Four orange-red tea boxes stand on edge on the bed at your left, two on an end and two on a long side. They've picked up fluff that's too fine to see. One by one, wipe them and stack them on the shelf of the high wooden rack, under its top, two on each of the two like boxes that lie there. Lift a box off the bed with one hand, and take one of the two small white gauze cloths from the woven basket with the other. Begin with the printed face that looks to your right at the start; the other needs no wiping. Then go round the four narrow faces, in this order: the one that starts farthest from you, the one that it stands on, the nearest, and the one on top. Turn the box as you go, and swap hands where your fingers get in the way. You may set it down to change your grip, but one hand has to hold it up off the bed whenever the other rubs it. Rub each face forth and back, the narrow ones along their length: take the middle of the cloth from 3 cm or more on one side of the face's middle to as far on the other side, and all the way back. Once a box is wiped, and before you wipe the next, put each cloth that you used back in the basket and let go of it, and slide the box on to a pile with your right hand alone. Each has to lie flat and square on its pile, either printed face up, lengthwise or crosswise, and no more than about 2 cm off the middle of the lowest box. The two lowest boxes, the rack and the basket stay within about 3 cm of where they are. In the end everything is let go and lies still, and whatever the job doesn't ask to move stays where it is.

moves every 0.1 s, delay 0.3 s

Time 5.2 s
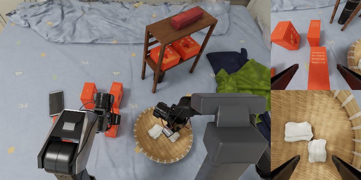C558 R552706321507600503577493563067 L479687333506588547599500486082

R501503500
R502502500
R502502500
R501502500
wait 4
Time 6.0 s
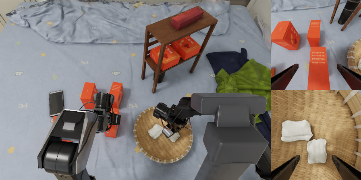C558 R553707321508600502577493563067 L479687333506588547599500486082

R501507501 L502509504
R502512502500500501500 L504517507
R503511501 L503517504
R503510500 L502516502498501500500
R501508500 L502513504
R501509499 L501512505
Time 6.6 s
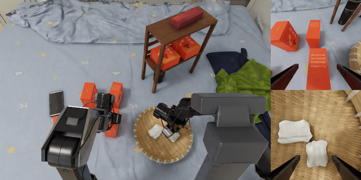C558 R554710322507600502578493563067 L480691335507588547599500486082

R501507499 L501512503
R501504499 L501507502
R501504499 L500506501
R501504500 L500506503
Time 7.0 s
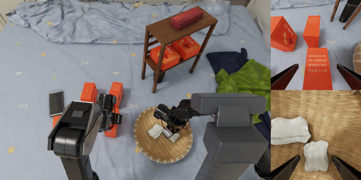C558 R554713322507600502578494563067 L480695337507588547599500485082

R501505500 L501507504
R501504500 L501506502
R500504499 L500505502
R500504499 L500504503
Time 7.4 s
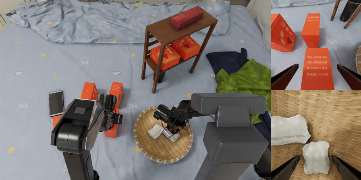C558 R554714322507600502578494563067 L480697338507588547599500485082

R501503499500500501460 L500502502500500499460
R501501499500500501460 L500501501500500499460
R501499500500500500460 L499499501501500500460
R500499500500500500460 L499499501500500501460
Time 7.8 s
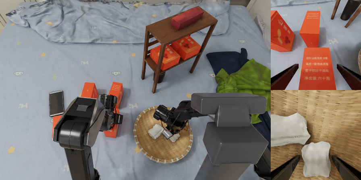C558 R554716322507600502578494563060 L481699338508588546599499485075

R500499500500500500460 L499499501500499501460
R500499500500500500460 L499499501500500500460
L499500501500500500460
hold
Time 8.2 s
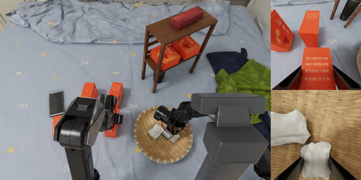C558 R554716321506600501578494563043 L481699338509588546599498484049

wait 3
R499492501 L499492500
R499485501 L499485500
R497470501 L500469501
R496458501 L501454505503500500490
R493460505505503504490 L508450507507502494490
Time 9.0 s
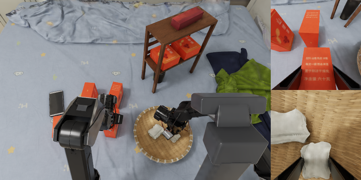C558 R555714322508600501577494563043 L480698336508590543599499485049

R494469509508506507490 L516454505509503489490
R497478511510509509490 L521462503508505485490
R498481513511511509490 L524465504508506482490
R497480513511512510490 L527469509508506482490
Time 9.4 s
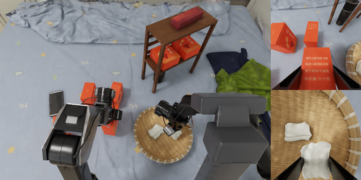C558 R553702322505600503579494560043 L482685337512588546598495483049

R495479513511512510490 L528471512509506483490
R497486507507507506490 L520481509506504489490
R497485506506507507490 L522485509505504489490
R496483508508510509490 L531484512506506486490
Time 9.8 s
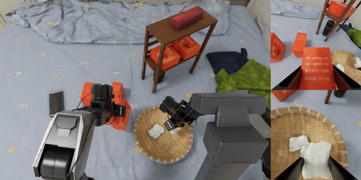C558 R552695327494598517589497546043 L492674339536578551593474474049

R497484508507508507490 L526487511505506489490
R498482507507508508490 L528492510504506488490
R499481509508509510490 L533493513504506485490
R500482507506507509490 L530495510504506488490
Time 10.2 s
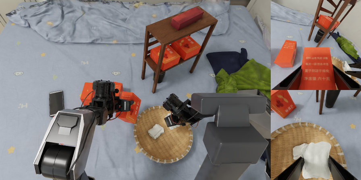C558 R550689331486595528594503534043 L501668344552566554585461466049

R500479506506508509490 L530502508503506489490
R500476506507510511490 L536503510504507486490
R500479504506507509490 L531506506502506488490
R501475503506508510490 L531511503501507488490
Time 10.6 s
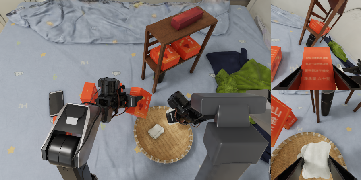C558 R550683334479590538596513524043 L512665349566552554575449458049

R500471502507510512490 L535510504503509485490
R500476501506507509490 L527508502502507489490
R502477499505506510490 L525511497501507490490
R503478498505508511490 L527504496502507487490
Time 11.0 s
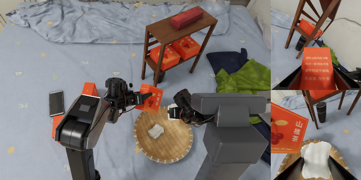C558 R550674335472583549596525513043 L524666354579534551560439448049

R503481498505506508490 L523504496502506490490
R501485499504504507490 L517504491500506493490
R501490499503504506490 L514497489500505493490
R502492499502503505490 L513494488501504493490
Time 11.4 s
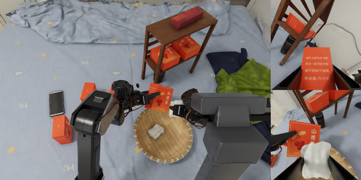C558 R550667335467577555593535507043 L532668354586522546548434443049

R502493499502503504490 L511494489501504494490
R501495500502502503490 L508497492500504497490
R499500501 L505497495
R498503503 L503496496
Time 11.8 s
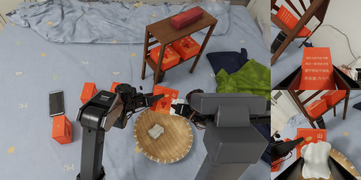C558 R551663335465572560591542503043 L537668351590514542539430440049

R497506504 L503495497
R497506505 L503495497
R497508504 L503495497
R498505503 L502496498
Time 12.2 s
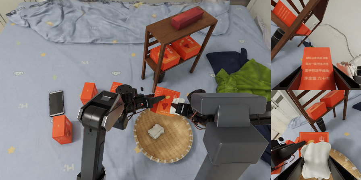C558 R550662336463570561590544503043 L537668350590514541538429441049

R498503501 L501497499
R499501501
hold
hold
